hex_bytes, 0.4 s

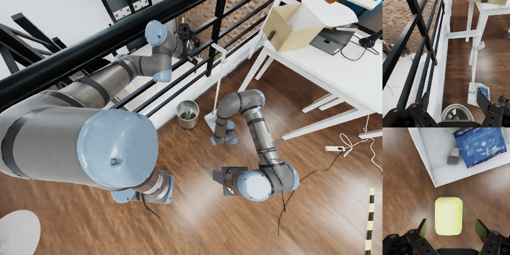R 330 1214 338, 0 100 -1, 98 0 21, 88. L -2 497 609, 41 74 53, 73 9 -68, 88. Camera 1322, 0 94 33, 100 0 0

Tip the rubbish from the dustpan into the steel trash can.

8008008008008008000005757A52F483F6488EF007
